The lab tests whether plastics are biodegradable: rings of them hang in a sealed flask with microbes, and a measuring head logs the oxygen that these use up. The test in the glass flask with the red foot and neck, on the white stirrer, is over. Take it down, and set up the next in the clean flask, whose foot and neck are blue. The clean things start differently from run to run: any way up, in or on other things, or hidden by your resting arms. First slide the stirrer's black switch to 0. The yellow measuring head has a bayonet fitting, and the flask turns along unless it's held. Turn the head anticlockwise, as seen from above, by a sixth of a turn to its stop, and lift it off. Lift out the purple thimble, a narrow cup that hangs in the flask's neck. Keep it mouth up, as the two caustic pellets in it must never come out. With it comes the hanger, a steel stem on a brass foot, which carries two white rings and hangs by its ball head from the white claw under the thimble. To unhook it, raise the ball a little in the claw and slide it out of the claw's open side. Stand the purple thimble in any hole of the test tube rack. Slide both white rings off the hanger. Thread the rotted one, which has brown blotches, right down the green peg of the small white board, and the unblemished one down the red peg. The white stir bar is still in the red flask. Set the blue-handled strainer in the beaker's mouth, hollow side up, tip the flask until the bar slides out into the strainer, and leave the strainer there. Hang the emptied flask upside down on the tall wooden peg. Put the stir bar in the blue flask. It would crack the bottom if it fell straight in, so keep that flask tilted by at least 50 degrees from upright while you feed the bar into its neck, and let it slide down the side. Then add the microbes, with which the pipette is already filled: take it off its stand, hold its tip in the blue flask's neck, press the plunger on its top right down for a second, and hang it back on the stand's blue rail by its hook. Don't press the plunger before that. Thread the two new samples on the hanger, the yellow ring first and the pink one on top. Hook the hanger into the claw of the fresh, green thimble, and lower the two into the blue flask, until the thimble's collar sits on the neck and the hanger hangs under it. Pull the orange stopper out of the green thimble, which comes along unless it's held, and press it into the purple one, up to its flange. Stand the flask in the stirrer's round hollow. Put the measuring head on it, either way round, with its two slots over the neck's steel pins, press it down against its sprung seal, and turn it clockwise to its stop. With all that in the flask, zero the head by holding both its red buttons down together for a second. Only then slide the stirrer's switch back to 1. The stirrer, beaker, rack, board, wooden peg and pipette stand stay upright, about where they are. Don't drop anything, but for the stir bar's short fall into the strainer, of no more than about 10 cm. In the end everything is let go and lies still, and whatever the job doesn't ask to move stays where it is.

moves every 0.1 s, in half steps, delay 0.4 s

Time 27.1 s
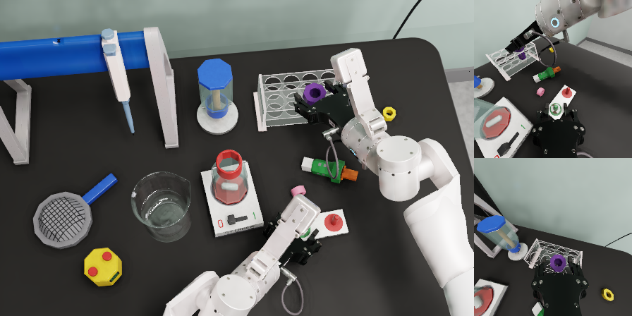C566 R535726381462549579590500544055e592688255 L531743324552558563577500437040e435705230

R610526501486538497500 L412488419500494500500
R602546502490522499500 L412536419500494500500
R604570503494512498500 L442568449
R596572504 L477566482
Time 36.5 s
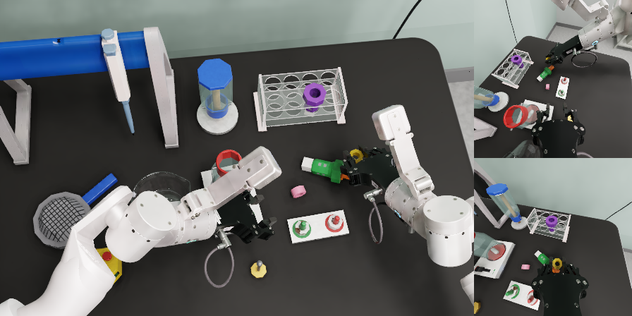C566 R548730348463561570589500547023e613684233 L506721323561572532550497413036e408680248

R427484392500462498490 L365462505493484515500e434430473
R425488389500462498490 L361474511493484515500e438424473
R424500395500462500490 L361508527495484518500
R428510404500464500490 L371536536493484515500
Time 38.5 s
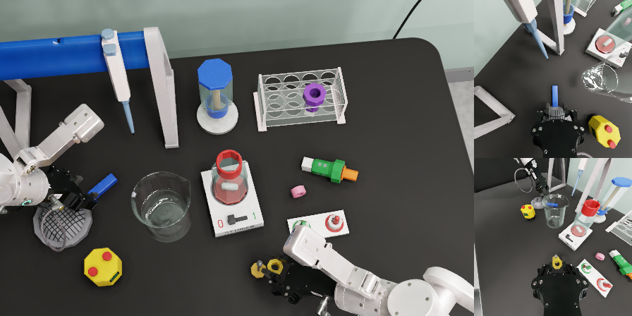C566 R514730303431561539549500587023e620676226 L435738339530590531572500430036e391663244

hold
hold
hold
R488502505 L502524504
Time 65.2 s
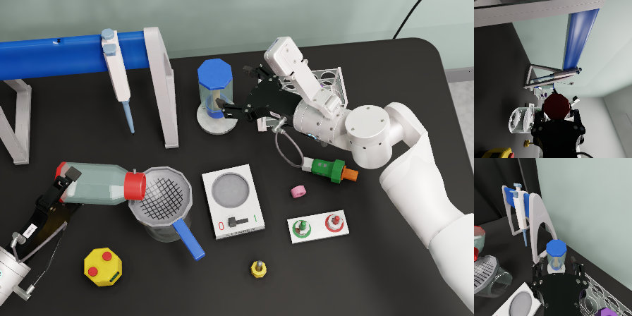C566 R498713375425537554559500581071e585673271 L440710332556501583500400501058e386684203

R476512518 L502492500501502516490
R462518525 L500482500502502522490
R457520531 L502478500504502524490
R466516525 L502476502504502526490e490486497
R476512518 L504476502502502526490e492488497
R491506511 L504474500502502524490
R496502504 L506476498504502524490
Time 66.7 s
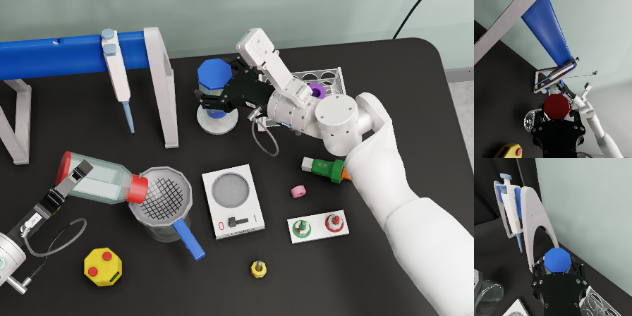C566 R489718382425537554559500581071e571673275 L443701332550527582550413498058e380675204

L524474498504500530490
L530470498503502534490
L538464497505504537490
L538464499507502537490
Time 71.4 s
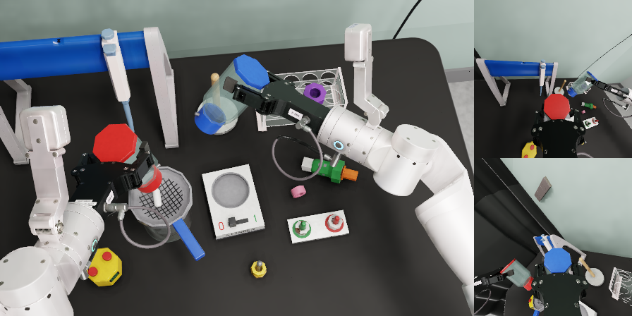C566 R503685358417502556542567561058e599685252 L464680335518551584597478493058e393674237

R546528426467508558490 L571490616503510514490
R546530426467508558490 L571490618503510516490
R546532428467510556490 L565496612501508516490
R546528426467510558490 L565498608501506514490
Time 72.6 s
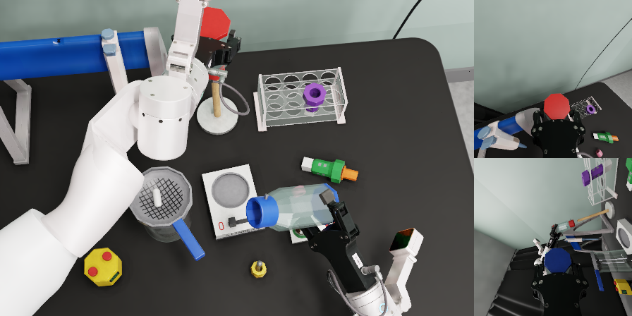C566 R529700319453467582447585504058e602698201 L491684383518552584598500479058e427660268

R502492500
R502494500
hold
hold
hold
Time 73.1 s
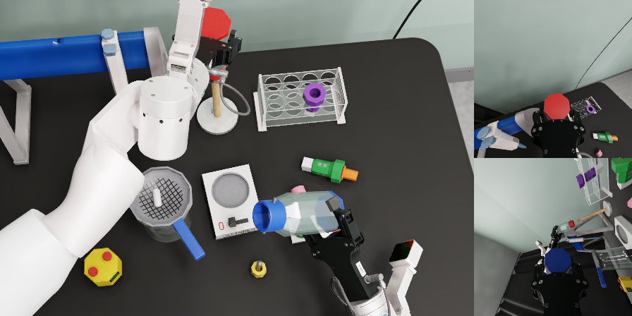C566 R530700318454467582446584503058e602698199 L492684382518552584598500479058e428660268

L500518502
L500536502
L500568500
L500584498
L500604496
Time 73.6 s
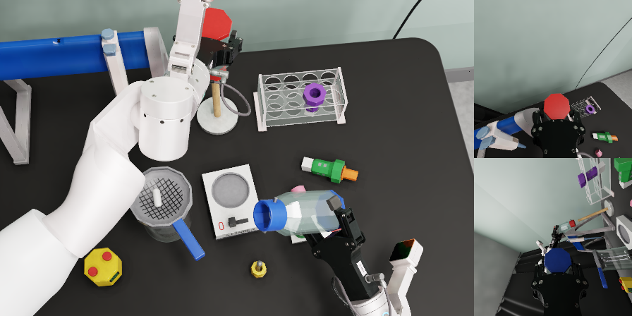C566 R530700318454466582445584503058e602698199 L492684383518551584598500479058e428661267

L500614498
L498604496
L498586496
L498558498
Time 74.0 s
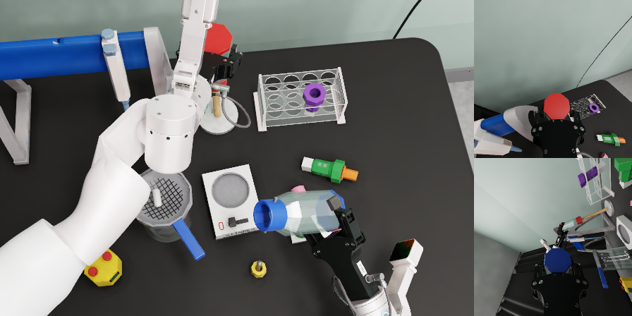C566 R530700318454466582445584503058e602698199 L492698383518551584598500479058e429666266

L500544498
L500522500
L500510500
hold
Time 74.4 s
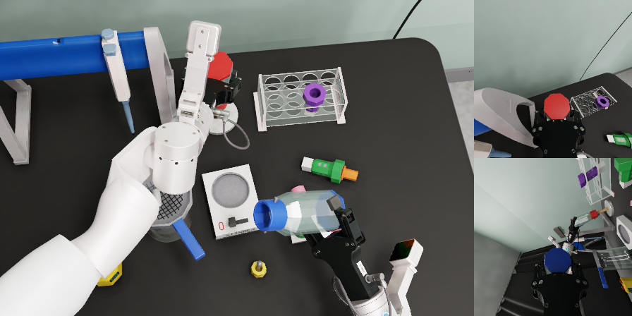C566 R530700318454466582445584503058e602698199 L492715383518552584598500479058e431671264

hold
hold
hold
L500500500500500500514
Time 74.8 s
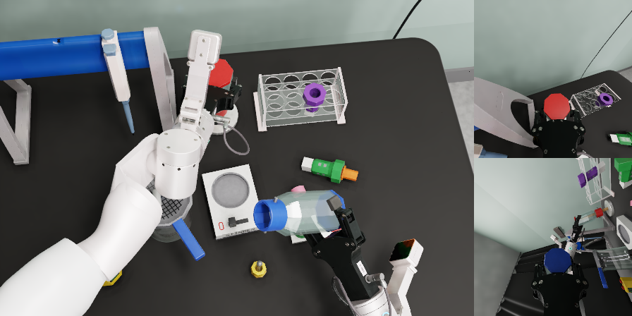C566 R530700318454466582445584503058e602698199 L492718383518552584598500479058e433672264

L500500500502500500514
L500500500500500500511
L500504498
hold
hold
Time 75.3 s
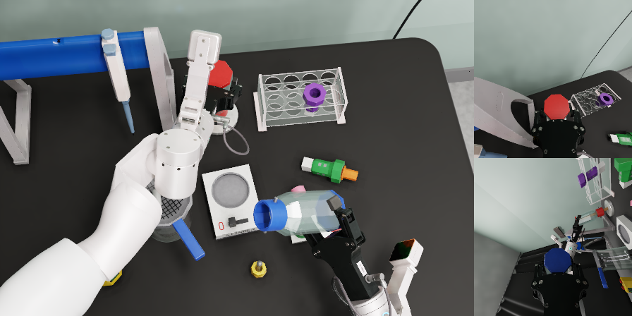C566 R530700318454466582445584503058e602698199 L492718383518551584598500479068e433672264

hold
L495490484
L491480465
L483468442
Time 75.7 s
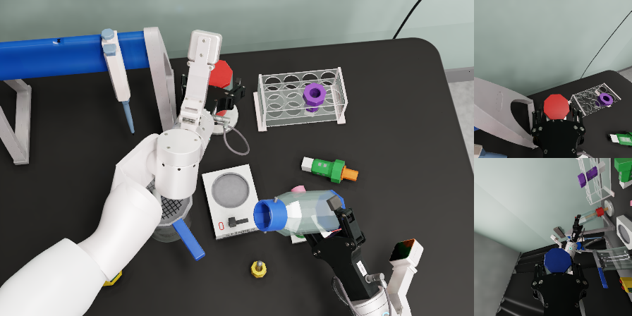C566 R530700318454466582445584503058e602698199 L492718383518552584598500479070e431672263

L480462428
L469468411498494500500
L460480396494490500500
L455492386492490499500
L451492386492488499500
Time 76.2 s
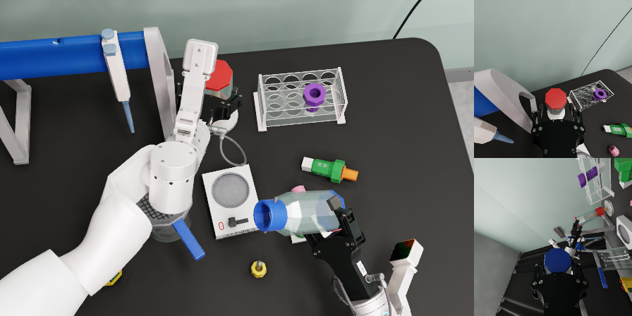C566 R530700318454466582445584503058e602698199 L490712372517552584598501479070e422674259

L451494384492488499500e451536436
L453494384492488499500e457534434
L453498386492488499500
L453496392492488501500
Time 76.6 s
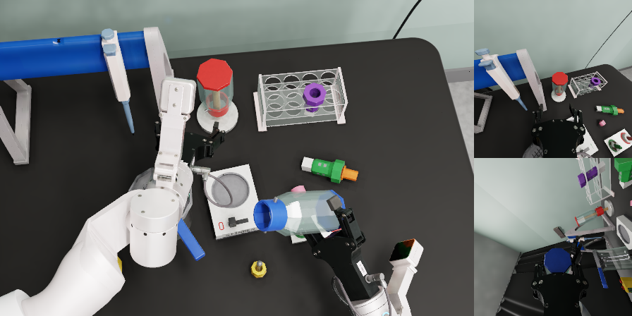C566 R530700318454466582445584503058e602698199 L481709351510556582599500488070e410679250

L471516437494492500500
L489536483
L494530498
L494516498
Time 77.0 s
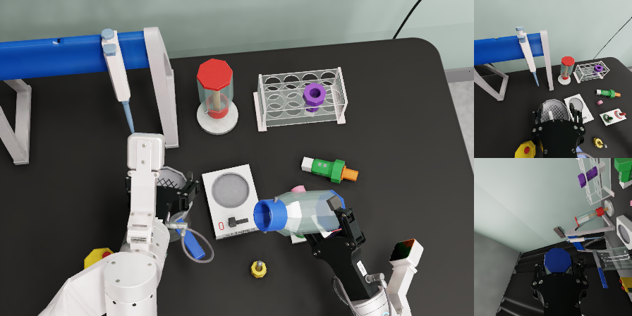C566 R530700318454466582445584503058e602698199 L471708328502561579600500497070e402684240

L496502500
hold
hold
hold
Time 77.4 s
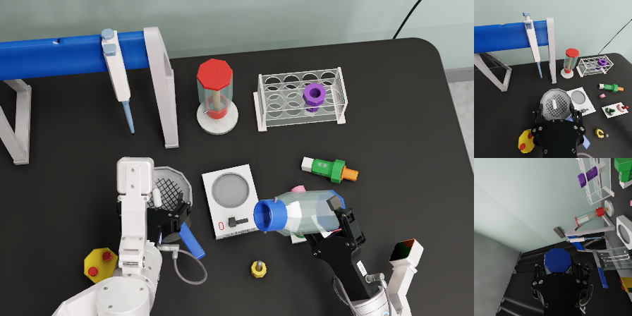C566 R530700318454466582445584503058e602698199 L470712326502561579600499498070e400685236

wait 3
L500508502500500500460
L500518504500500500460
L498526504500500502465
L498526506500502502484
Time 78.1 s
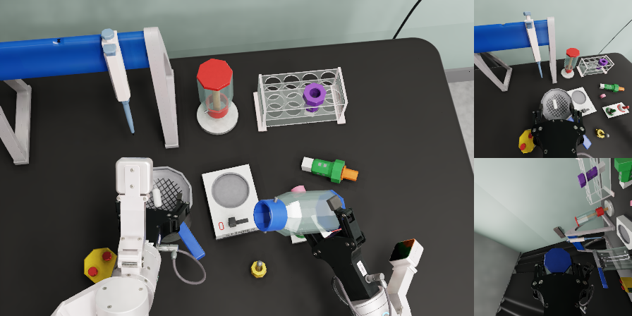C566 R530700318454466582445584503058e602698199 L469712326501562579600500499070e399685235

L500526506498502500494
L496526506
L498528506
L497532508
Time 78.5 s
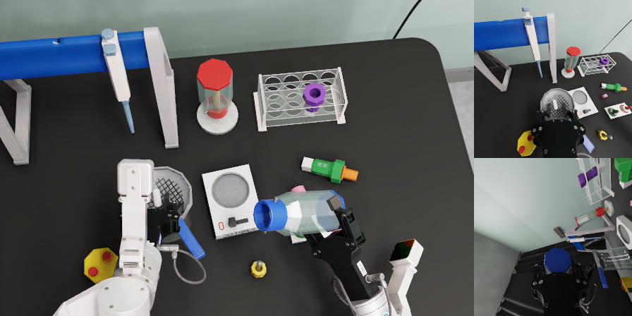C566 R530700318454466582445584503058e602698199 L470716327502561579600500498026e399685235

L500520504e509512493
L502510498e508512495
L502508496
L502508496
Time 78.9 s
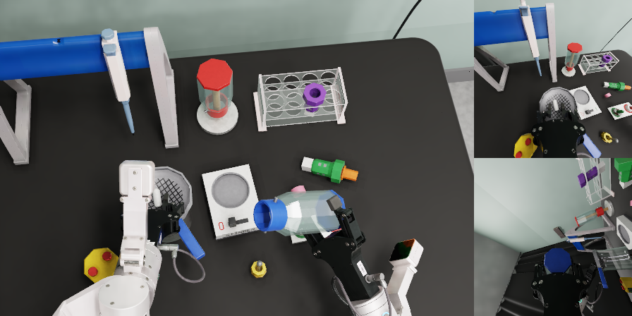C566 R530700318454466582445584503058e602698199 L469721329502561579600500498025e400686234

L502508496
L502508496
L502508496
L502506496
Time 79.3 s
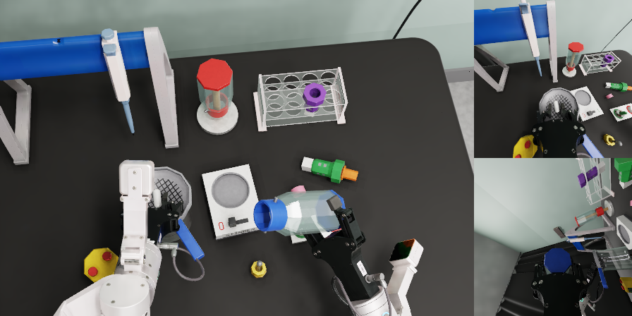C566 R530700318454466582445584503058e602698199 L469721329502561579600500498025e400687233

L502506496
L502506496
L502506496
L502506496
L502506496
L502506496500500500492
L502506496500500500492
L504506496498500500495
L502504498
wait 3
L502504498
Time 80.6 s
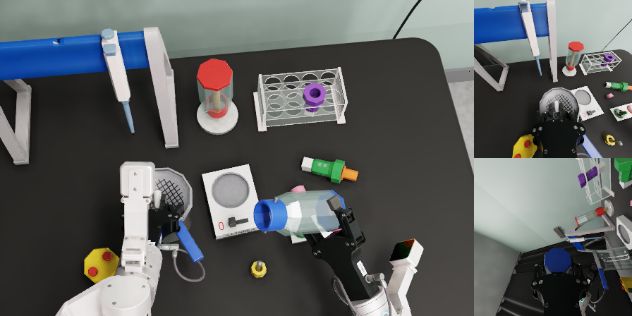C566 R530700318454466582445584503058e602698199 L469722329502561579600500498017e400687233

L502504496
L502504496
L502504498
L502504498
L502504496
L502504496
L502504498
L502504498
L502504496
L502504496
L502504498
L502504498
L502504496
L502504496
L502504498
L502504498
L502504496500500500490
L502504496500500500490
L502504498500500500494
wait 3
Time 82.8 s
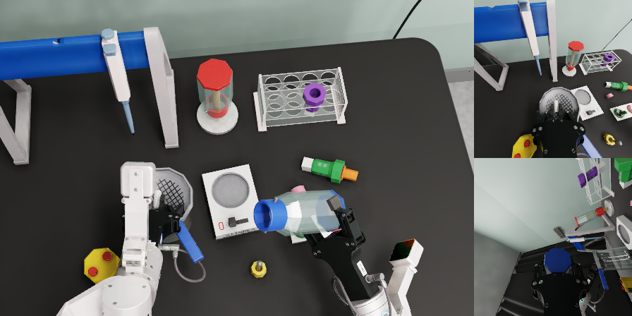C566 R530700318454466582445584503058e602698199 L469722328501561579600500498011e400687233

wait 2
L500488498500504500490
L500474498500506500490
L500448500500516500490
L499422508504526500490
L506408504505536506490
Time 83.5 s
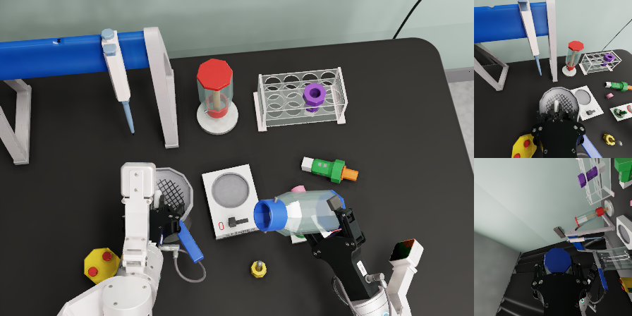C566 R530700318454466582445584503058e602698199 L469722328502562579600500497011e399686233

L515412493505544512490
L531414485503552518490
L536418479502556522490e480442526
L542416477502556522490
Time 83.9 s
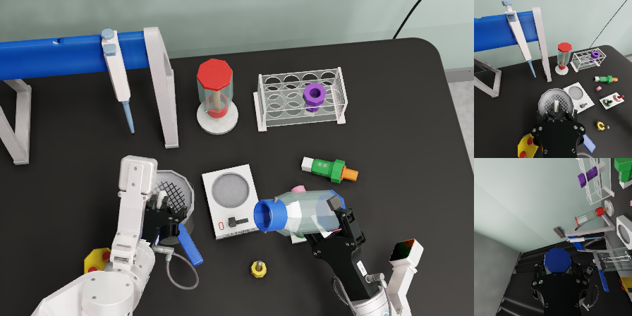C566 R530700318454466582445584503058e602698199 L472713325517565575597501477011e394680234

L540420477502556522490
L544420478504556522490e492402548
L544422476502556522490e498382550
L540422477504556524490
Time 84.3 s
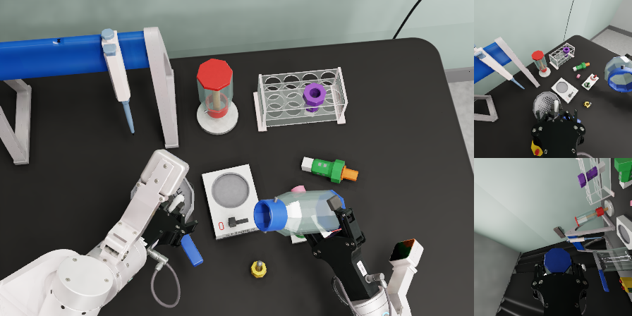C566 R530700318454466582445584503058e602698199 L481701318536571561579512440011e390668239

L542422479504558524490
L551438484502552520490
L555452492505544518490e549386538
L552482502505524510490e546430532
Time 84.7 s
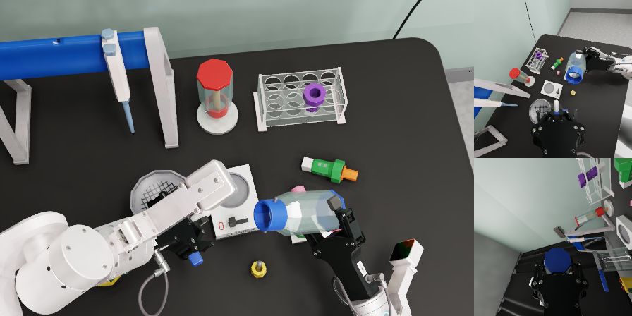C566 R530700318454466582445584503058e602698199 L490688310547578541544519412011e391649248

L541504517506506504490
L523508512
L509498507
L503492506
